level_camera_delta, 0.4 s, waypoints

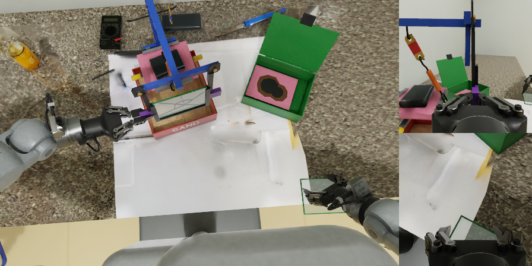R 352 1012 93, -21 91 35, 86 0 51, 82. L -122 804 251, 93 18 31, 32 -4 -95, 11. Camera 1044, 0 97 24, 100 0 0

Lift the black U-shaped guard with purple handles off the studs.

R500500500500500500499 L501495500502500500489
